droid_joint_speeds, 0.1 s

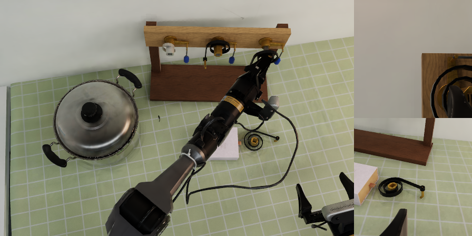R joints 7 -1 1 -6 23 2, 172 -289 153, 94 5 -34, 9 -99 8, 100. L joints -49 133 -108 2 -21 92, 471 -204 229, 69 -73 -1, -1 1 -100, 20. Camera 95 74 987, 33 -5 -94, -15 -99 0

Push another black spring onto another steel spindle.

[0.00, 0.00, 0.00, 0.00, 0.00, 0.00, 0.00, 0.00, 0.03, -0.06, -0.01, 0.03, 0.01, 1.00]
